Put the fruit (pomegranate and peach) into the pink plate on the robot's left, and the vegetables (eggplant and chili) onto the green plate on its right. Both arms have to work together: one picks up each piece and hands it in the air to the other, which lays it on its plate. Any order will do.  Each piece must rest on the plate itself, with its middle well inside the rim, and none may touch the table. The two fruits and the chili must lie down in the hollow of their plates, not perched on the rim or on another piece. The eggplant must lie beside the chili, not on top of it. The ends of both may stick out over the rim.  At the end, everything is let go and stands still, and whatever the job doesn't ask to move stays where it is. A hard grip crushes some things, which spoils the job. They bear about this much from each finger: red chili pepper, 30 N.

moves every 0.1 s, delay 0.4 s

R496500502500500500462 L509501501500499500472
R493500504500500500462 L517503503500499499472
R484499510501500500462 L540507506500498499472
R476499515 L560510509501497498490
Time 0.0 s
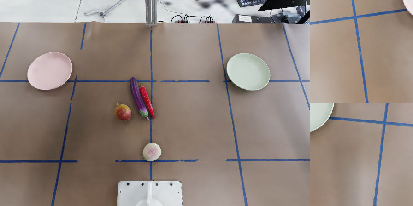C570 R691648309495600494599506512087 L301645303500600494599500486087

R464498522502499499472 L582513513501495497487
R454497528502499499489 L599516515501494496500
R445497533 L610518517501493496500
R438497537502499498500 L617518518501493495500
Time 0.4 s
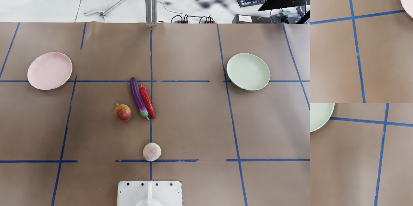C570 R689648309495600494599506512070 L305645304500600494599499487065

R434497540502499498500 L620519518502493495500
R431497541503499498500 L622519517502493495500
R430497542503499498500 L622519517502493495500
R429496542503499498500 L622519517501493495500
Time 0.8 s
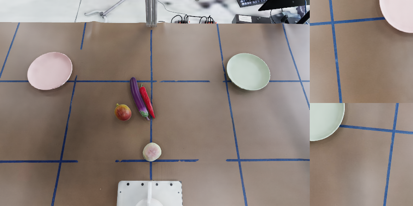C570 R679648315496600495599505512050 L326649308503600495600497492059

R431496541503499498500 L623519518501493495500
R434497539 L623519518501493495500
R442498534 L623520518501493496500
R449498530501500499500 L622520518501492496500
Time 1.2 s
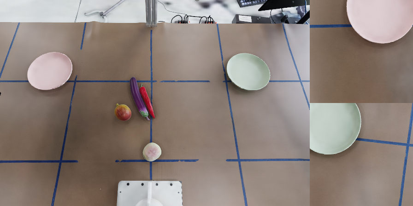C570 R663647325498600497599503513050 L354654312507600497600493498059

R460499523 L622520517502492496500
R469499518 L622520517502492495500
R479499512 L622520517502493495500
R487500507 L622520518501493495500
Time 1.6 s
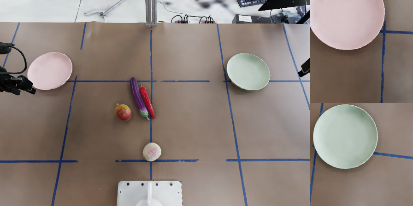C570 R648646334499600499599501514050 L383658317511599498599489504059

R493500504 L622520518501493495500
R497500502 L622520518501493496500
R498500501 L623520518501493496500
L623519517501492496500
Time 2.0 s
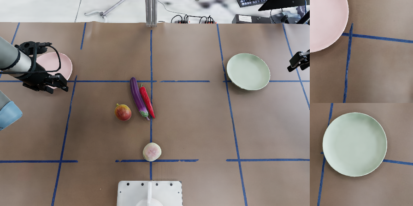C570 R640646339499600499599501514050 L412663322514599500598486510059

L617518516501493496500
L610517515501493496500
L590514512501495496500
L572511510501496497500
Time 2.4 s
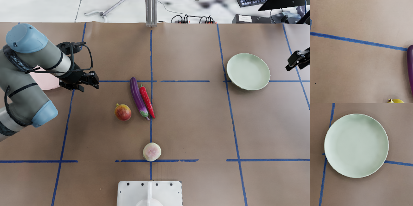C570 R638646339499600499599501514050 L441668327518598502597482516059

L548507506501497498500
L530504504
L517502502
L509501501
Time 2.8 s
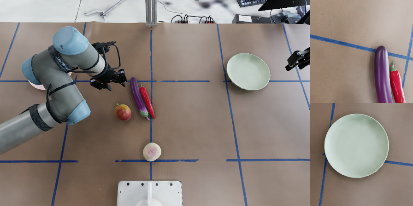C570 R638646339499600499599501514050 L467672331520598504595479521059

L505500500
L503500500
L502500499
hold
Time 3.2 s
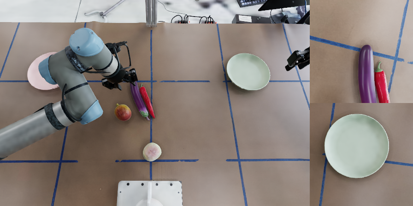C570 R638646339500600499599501514050 L475674332522598505595478523059

hold
hold
L501499500500500500463
L501499500500500500463
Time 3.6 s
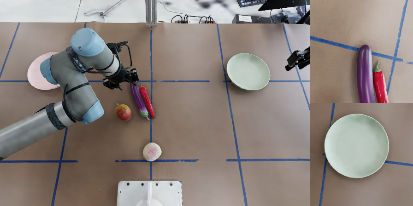C570 R638646339500600499599501514050 L476674332522597505595478523059

L501499500500500500463
hold
L500499500500500500479
L500500500500500500494
hold
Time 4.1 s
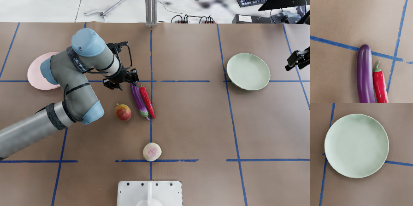C570 R638646339500600499599501514050 L476674332522597505595478523051

hold
hold
hold
L500505507500501501532
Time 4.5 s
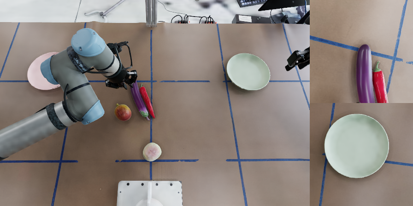C570 R638646339500600499599501514050 L476674332522597505595478523022

L500511514499501502532
L499524530499501505532
L499535544498501507531
L499546549498501508516
L500553549498501508500
L502555538499500506500
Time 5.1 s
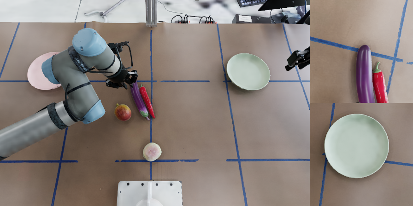C570 R638646339500600499599501514050 L477675333521598505595479523030

L503554527499500505500
L503547517
L504542508
L503531504
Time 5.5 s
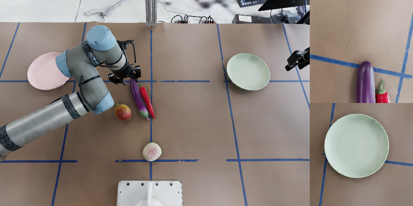C570 R638646339500600499599501514050 L477685343515599503596485522054

L502523502
L501514501
L500508501
L500504500500500500460
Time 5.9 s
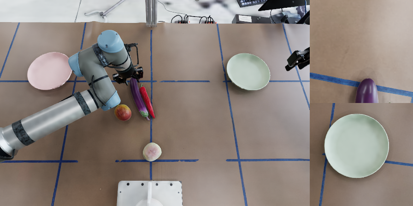C570 R638646339500600499599501514050 L477697349512599503597488523054

L500502500500500500460
L500501500500500500460
hold
L500500500500500500462
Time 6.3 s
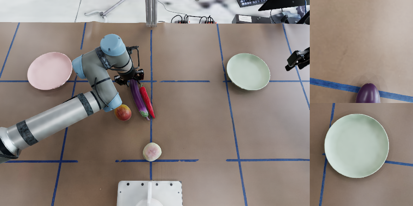C570 R638646339500600499599501514050 L478701349511599503597488523054

L500500500500500500465
L498495500500500500465
L496489499500500500465
L492478498
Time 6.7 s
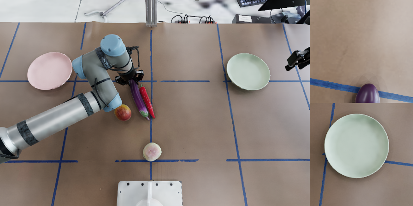C570 R638646339500600499599501514050 L478701349511599503597488523035

L487468498
L485467498
L486468498
L489477499
